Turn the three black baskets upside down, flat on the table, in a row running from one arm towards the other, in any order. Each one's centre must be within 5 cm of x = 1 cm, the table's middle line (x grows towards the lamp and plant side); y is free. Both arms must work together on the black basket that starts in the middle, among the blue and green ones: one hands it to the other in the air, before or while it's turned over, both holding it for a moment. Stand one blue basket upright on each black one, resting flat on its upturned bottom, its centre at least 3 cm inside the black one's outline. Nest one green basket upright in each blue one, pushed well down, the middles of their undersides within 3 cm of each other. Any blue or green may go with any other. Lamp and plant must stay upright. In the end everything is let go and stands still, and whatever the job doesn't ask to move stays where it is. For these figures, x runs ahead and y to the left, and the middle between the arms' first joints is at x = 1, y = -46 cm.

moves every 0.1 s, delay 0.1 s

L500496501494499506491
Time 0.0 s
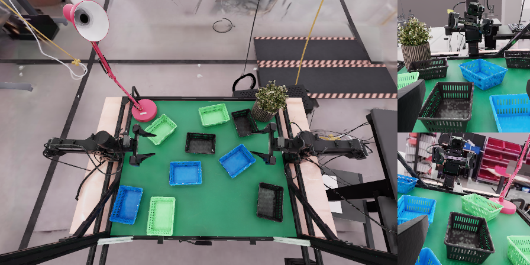C566 R555682320401501511511478597079 L452682319600501502502505400079

L499493503487498512491
L507494508477495520482
L515502512470491527487
L523510514466487529482
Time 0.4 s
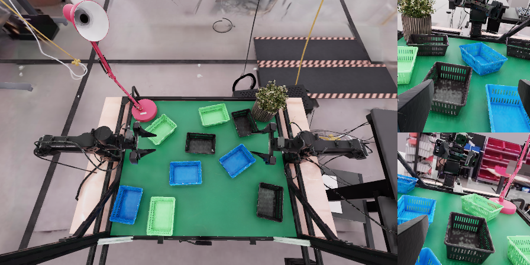C566 R555682320401501511511478597079 L455681322596528505512479403059

L526516516466484529489
L529520517468480528484
L530521516469478528489
L530524515471475528492
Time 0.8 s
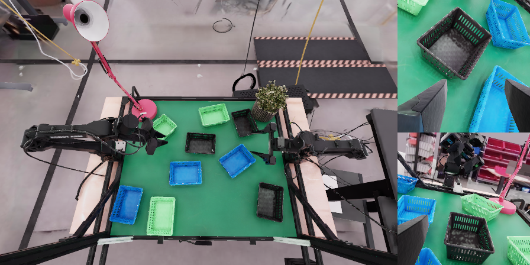C566 R555682320401500511511478597079 L465689328573567507551452428039

L530525516473473527500
L529528514475471527500
L528528513477469527500
L519524508483474522500
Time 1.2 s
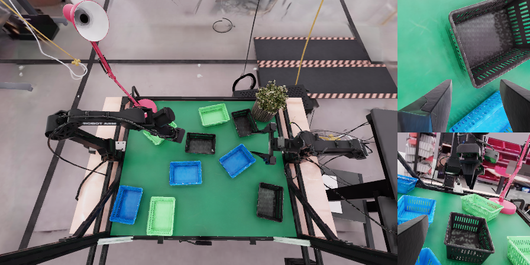C566 R555682320401500511511478597079 L477700334540592503589462474037

L512519504488480516500
L506510502495491508500
L503503501498497502500
hold
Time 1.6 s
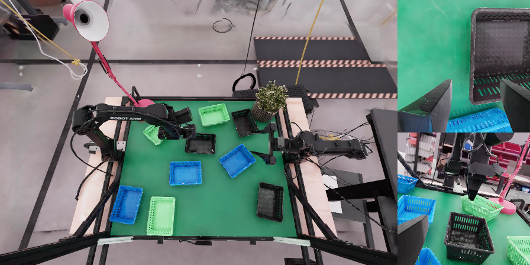C566 R555682320401500511511478597079 L479705335526596499596474493037

hold
hold
hold
R500493500507499496500 L504514500
R500487499513499493500 L507528501
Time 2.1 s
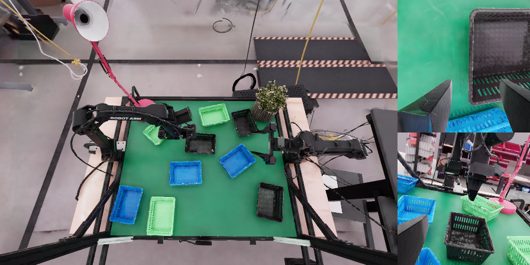C566 R555681320401502511511476596079 L480707335527596499596473493037

R488483499526496486500 L509535500
R475483499534494481500 L509533500501500501500
R464485500539490480500 L508524500501500501482
R458490500538488479500 L505516500500500500482
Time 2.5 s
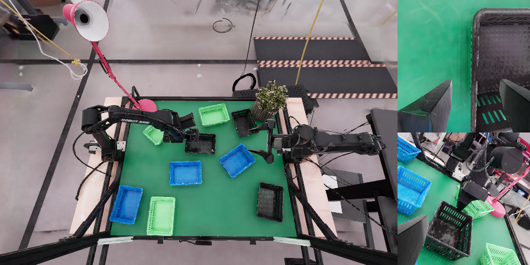C566 R547674320403520509494436577079 L483719335526597499596474493030

R454496501537486480500 L503508500500500500471
R452498500536484480500 L501506500500500500480
R452501501534482481500 L501502500500500500492
R453503500532480482500
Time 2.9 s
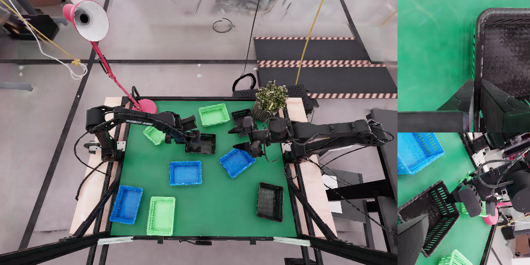C566 R528674321411545506459415532079 L484722335527596499596473493005

R463507500524483486500 L501490500500504500500
R474508500517488490500 L502478500501509499500
R488506500508494495500 L504465511503523494497
R496502501503498498500 L504458520505535491497
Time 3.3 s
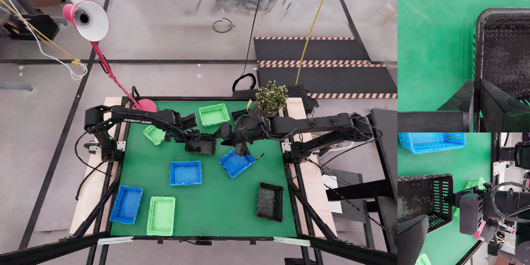C566 R516677321418557503443418501079 L485714336528596496594472480005

L505461524509544488497
L506469522511547486497
L510472513513548484497
L513471504514547482497
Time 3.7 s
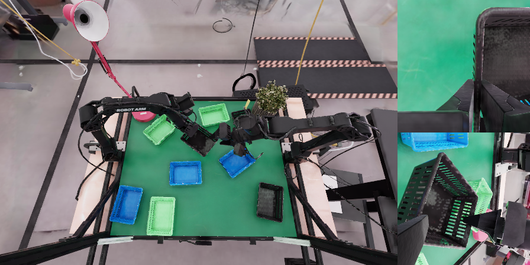C566 R516677321418557503443418501079 L488701345540590485555463425004

L516470491515545481497
L517469483517543480497
L515478483514533484497
L510488487511524488497
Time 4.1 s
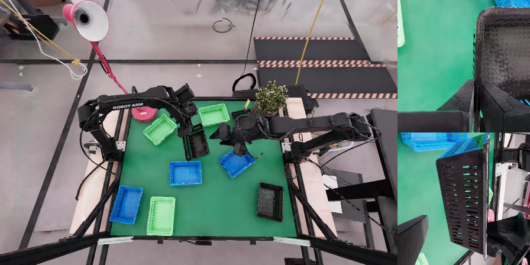C566 R516677321418557503443418501079 L493691340549583476501472404004

L505495494505511494497
L502499499502504498497
hold
hold
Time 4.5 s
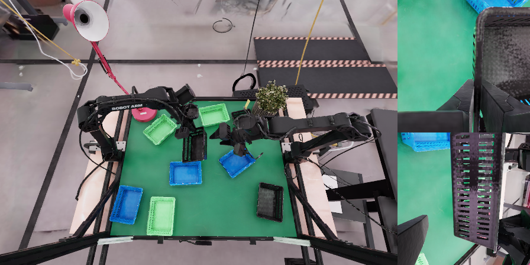C566 R516677321418557503443418501079 L495689338552581473484478404004

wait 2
R487509497500500502500
R475519496501500504500
R470522496501499504500
R471519498501500503500
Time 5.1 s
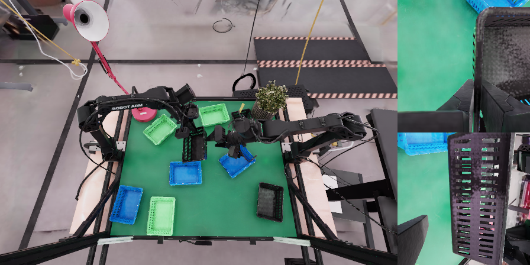C566 R508683320416554503446416500079 L495689338552581473484478404004

R478514499501500502491
R484509500500500501491
R491504500500500500466
R495502500500500500471
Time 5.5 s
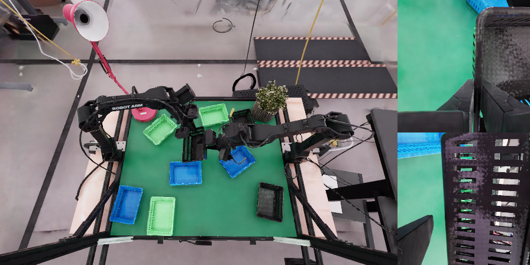C566 R502688320416554504446416500060 L495689338552581473484478404004

R498500500500500501482
R499500499500499500491
R499500499500499500491
R500499500500500500491
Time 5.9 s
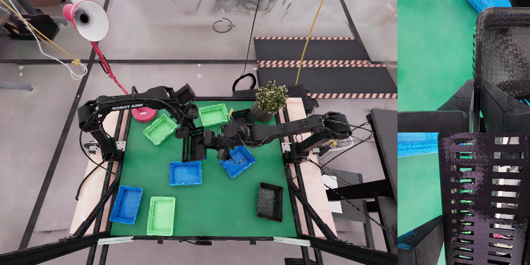C566 R501688320416553504446416500052 L495689338552581473484478404004

hold
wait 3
L499498500500500500533
L499499501500499500533
L495492503500500499525
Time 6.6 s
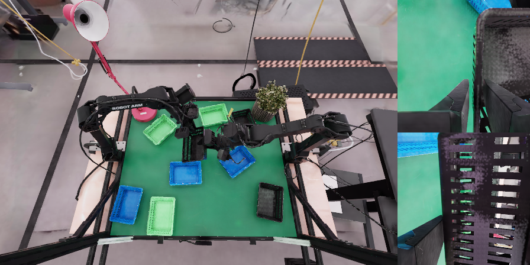C566 R501688320416553504446416500052 L495688338552581473484479404030

L490487504500500500506
L483477507
L478471509
R506496501492504502490 L481474509
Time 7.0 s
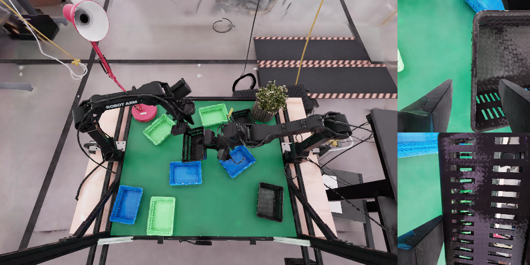C566 R501688320416553504446416500052 L490680341553581473484478404036

R513492502485508503490 L485480507
R522494508470515505490 L492490503
R527496514460520508490 L497497500
R529504518454521508490 L495498497498500505500
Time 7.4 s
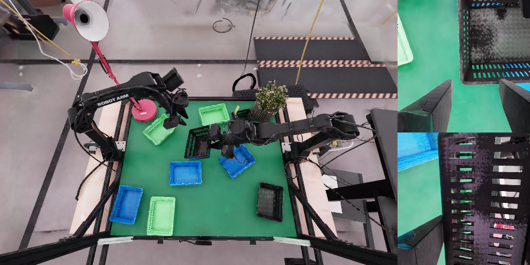C566 R509685323412548502456420541052 L486675343553581473484479404036

R528507519453521508490 L490496495497500509500
R527512520451519508490 L489510479496499516500
R526514520451518509490 L492526464495499521500
R523519520451516508490 L496541455496498523500
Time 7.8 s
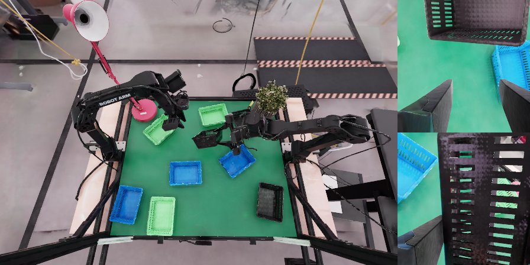C566 R520689331407537498483462591052 L483678335536588469489471405036

R521522518452515508490 L499546453498498523500
R514521513462511506490 L501551454501499522500
R508520506472507504490 L502552456502499520500
R503511502487503502490 L501543468503499515500
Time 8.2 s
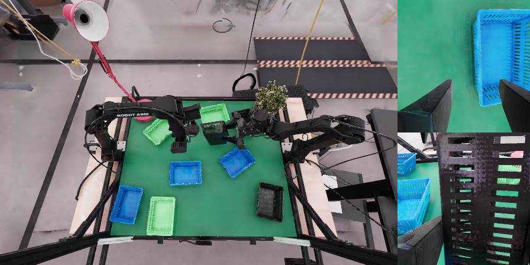C566 R525697336404527497501514599052 L483697316510595470499470405036

R501503501496501501490 L500533479503499512500
L500517492502500506500
L499506498
hold
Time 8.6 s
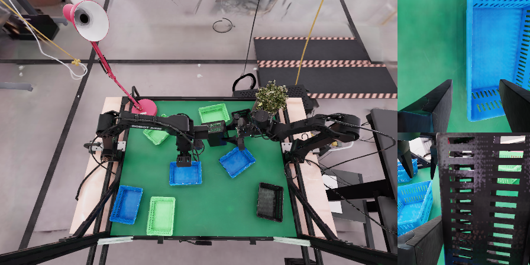C566 R526698336404526496501519598052 L483706311500596473503473404036

hold
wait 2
L499514497
L500527493
L500533491
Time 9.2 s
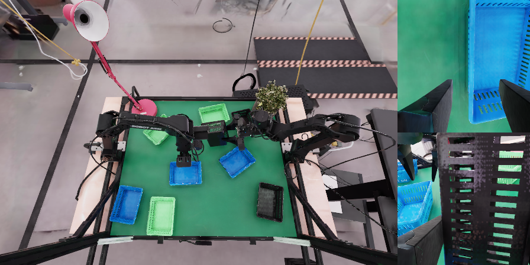C566 R526698336404526497502519598052 L483711310500596473503473404036

L500531492
L500523494500500500483
L500516495500500500483
L500509497500500500471
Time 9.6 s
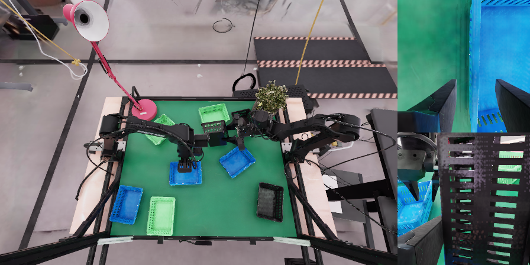C566 R526698336404526497502519598052 L482720307500596473503473404021

L500505499500500500480
L499502499500500500492
hold
R496497497492501498490 L499489499
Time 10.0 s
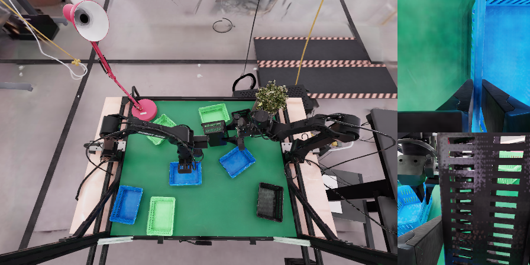C566 R526698336404526496502519598052 L483721307501596473503473404005

R493494495484503496490 L497477498
R476492489473506492490 L492456489
R461493485466508490490 L485444481
R451496481464510488490 L478443471
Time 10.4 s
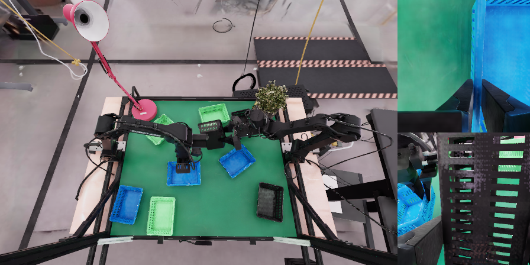C566 R517696332406534493511549586052 L480706303501596473503473404005

R448499480464511488490 L473449465
R447502479466512487490 L476465467
R446504480467513487490 L481479474
R448507481468514486490 L490493487
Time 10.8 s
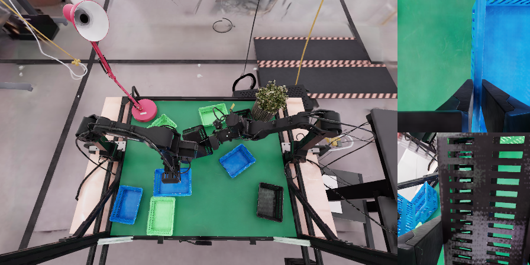C566 R496696323412546488535579551052 L471691291501596474503474404005

R450511481468515486490 L496498496
R465515488475513488490
R479517493482510491490
R492510498491505496490
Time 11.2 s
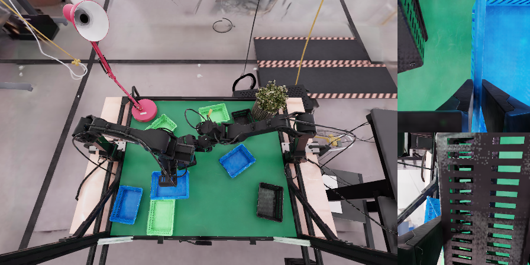C566 R481703318418556485554583514052 L470690290501597474503474404005

R497503499497502499490
hold
hold
hold
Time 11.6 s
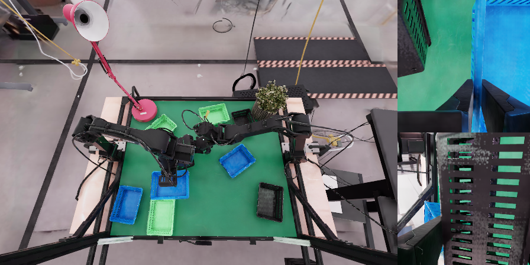C566 R480703318419556485555583510052 L470690290501597474503474404005

hold
R499508501
R499518502500500499490
R500521500
R501518500
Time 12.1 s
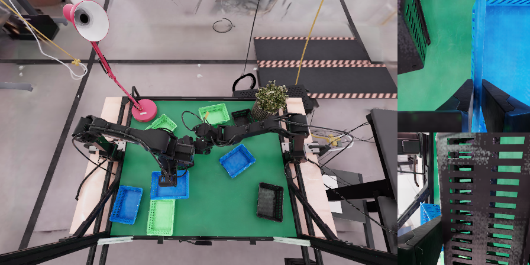C566 R480708318419557485556582510052 L470690290501597474503474404005

R500510500
R500506500
R501503500500500500528
R502503500500500500528
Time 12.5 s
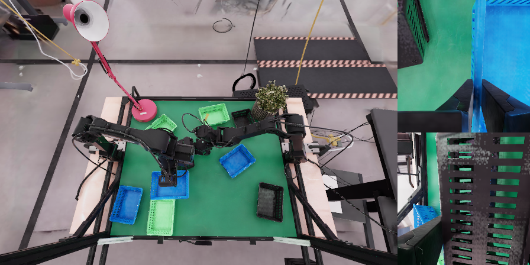C566 R480711318419557485556582510059 L470690290501597474503474404005

R503503501500500500519
R504503501
R509506501
R514509501
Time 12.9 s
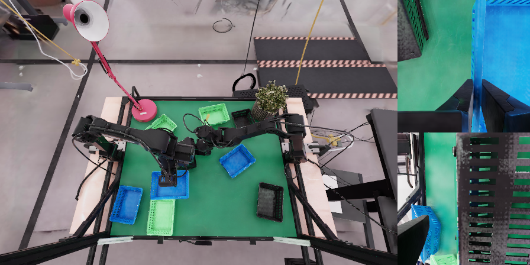C566 R482713318419557485556582510078 L470690290501597474503474404005

R517511502 L493497503500493501496
R517511502 L487496506501486502496
R513508502 L471499515503475503496
R510506502 L459501522504468503496
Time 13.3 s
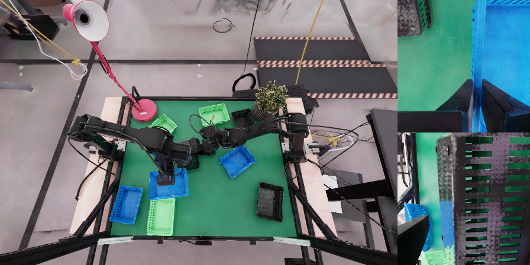C566 R488717319419557485556582510078 L464689293503597476520476405005

R513500502 L457506529503461503496
R518496503 L462508531503457502496
R517484503504499498500 L479511532502454500496
R512473502507498497500 L494512532502453499496
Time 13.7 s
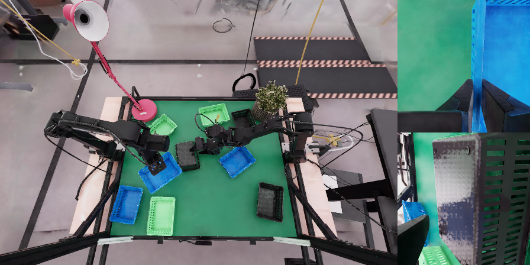C566 R493715320419557485556582511078 L450691303511598485565481426005

R523470505520492492484 L517513529500453498496
R538476510531487488484 L531513525499453497496
R552484514535482484480 L544512519498458496496
R557488516533481483489 L549512515498462496496
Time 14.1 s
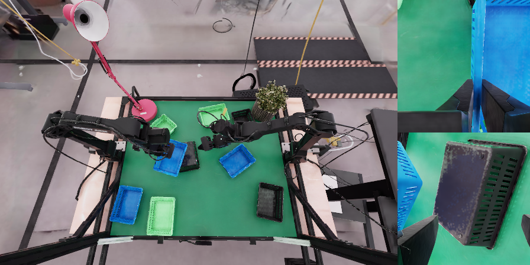C566 R505705323429570495562567542061 L458696314521598497596479480005

R560491516530478482486 L539509509498470496496
R561494516529477480491 L526507505499477497496
R561496517527475479486 L511504502500488499496
R561498517525474478490 L504501500500496500496
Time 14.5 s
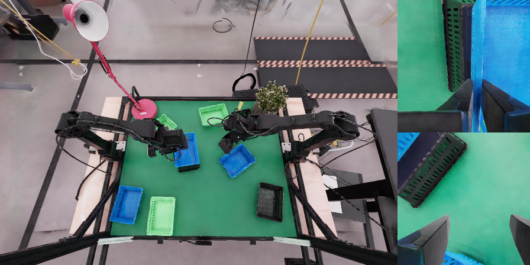C566 R532701330451587510552519583042 L472700317526596506595474519005

R560500518521472476495 L500500500
R560501517519470475500
R555504517517468474500
R552508517515467473500
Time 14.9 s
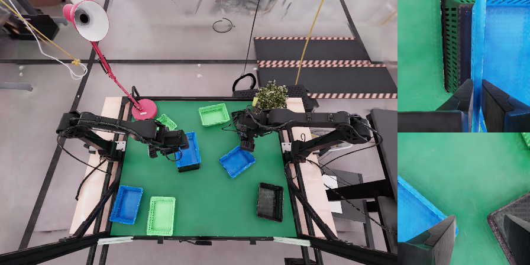C566 R556702338476595520513483598037 L472700317526596506595474519005

R536511513510473477500
R521512509507479482500
R508507504503490491500
R503502501501496497500
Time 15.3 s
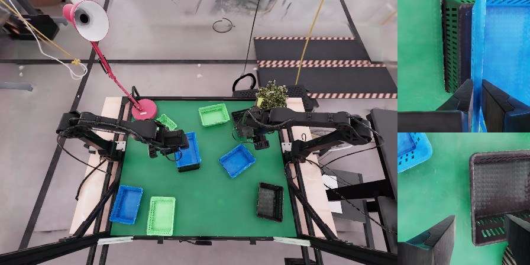C566 R566705342493596526477473593037 L472700317525597506595474519005

hold
hold
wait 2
R499514503 L498508500499501499496
R498527506 L497515500
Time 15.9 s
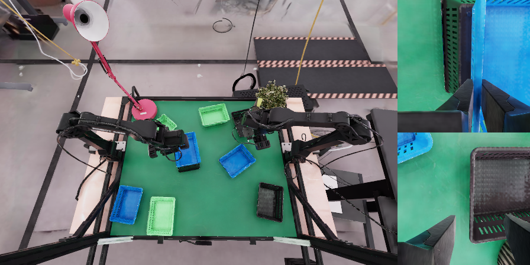C566 R566706342493596526477473594037 L472700318526596506595474518005

R498533508 L497517500
R498530508 L499514500
R498522506500500500481 L499509500
R499516504500500500482 L500505500
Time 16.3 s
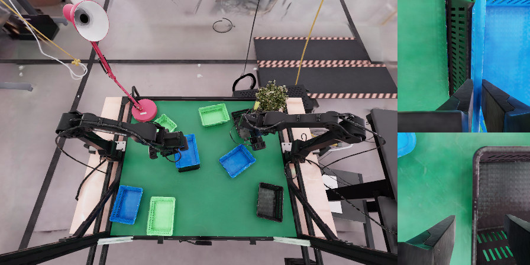C566 R565719345493596526478473594029 L471706318526596505595473518005

R500509502500500500471 L500501500500500500518
R500505501500500500480 L499500500500501500518
R500502500500500500492 L499499500500500501514
hold
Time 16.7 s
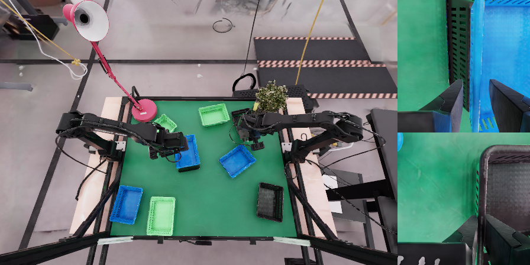C566 R565721346493596526478473594005 L471706317526596505595473517022

R500489499 L497489500
R498477497 L494480500
R486458491501501503496 L495467501499501496513
R477448484502502506496 L496461502499501492513
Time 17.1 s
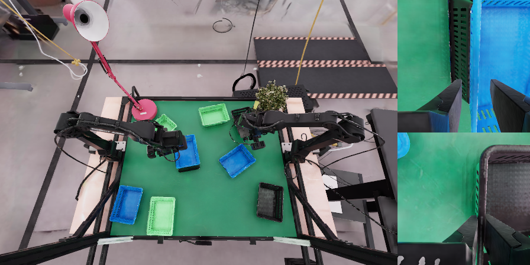C566 R563712344492596526478473594005 L469699318527596504595473518027

R464449475502504512496 L513457510500503483531
R457456469502505515496 L528458518500504477525
R450465464501505518496 L542463524502504473535
R448471463500506520496 L546468525503504473522
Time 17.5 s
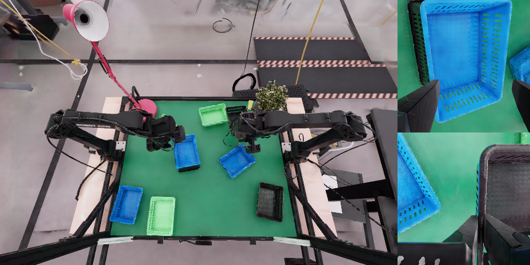C566 R547694332476592529489467594005 L479683324553585502584447514066

R447480462497506522496 L549475525505503473513
R446485462494506523496 L549481523507503474500
R459493472492504520496 L539492516506502480500
R471498481492503517496 L529501510505502486500
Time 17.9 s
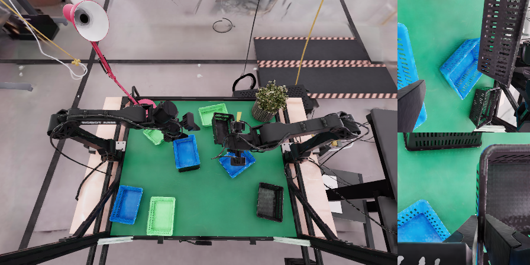C566 R527688318451583526506474596005 L498676333579561506561421506078

R486501492496502509496 L514503504503501493500
R495499497499501503496 L505501501
hold
hold
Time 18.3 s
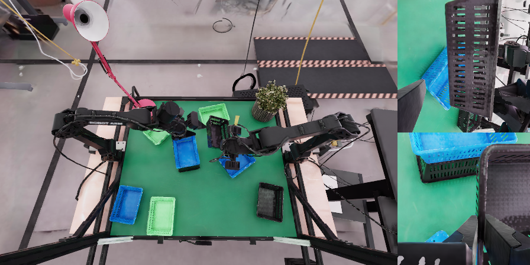C566 R523688316445580524509478597005 L501677333582556506556417503078

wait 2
L511509501
L523518502
L528522502499501500500
L527520502
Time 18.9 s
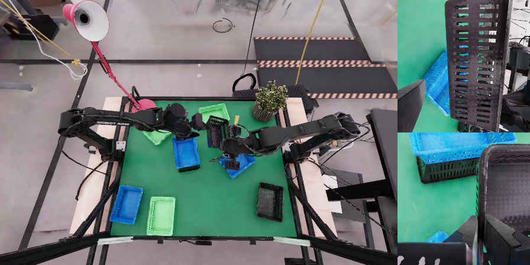C566 R523688316445580524509477597005 L508683334582556506556417503078

L521513502500500499492
L515509501500500500492
L508504500500500500467
L504502500500500500471
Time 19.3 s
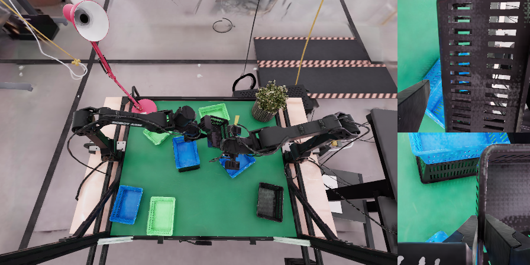C566 R523688316445580524509477597005 L515687334582556505556417503060

L502501500500500500482
L501500500500500500491
L500500500500500500491
L500500500500500500491
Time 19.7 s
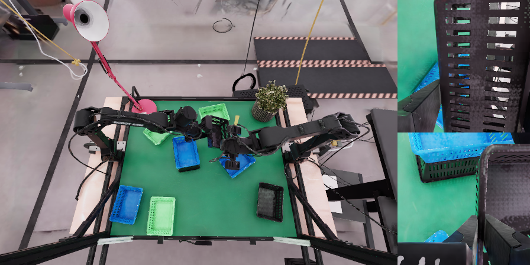C566 R523688316446580524509477597005 L515687335582556505556417503052

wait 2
R501500500500500500532
R501498500500500500532
R508488496500500500524
R516479493500500500506
R524467490500499499500 L499498501507505498490
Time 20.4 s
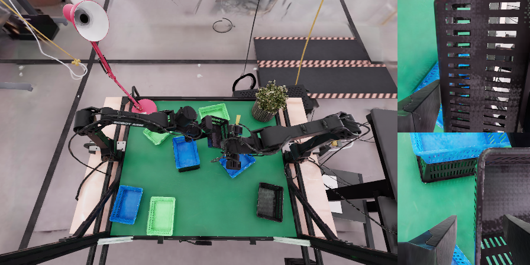C566 R526684314445580524509477597035 L515688335582556505556417503052

R529461488500498498500 L497496501514510498490
R533478483503492490500 L499495504527518496490
R535500479505486483500 L501496506536523494490
R537528475508480478500 L505498508542525493490
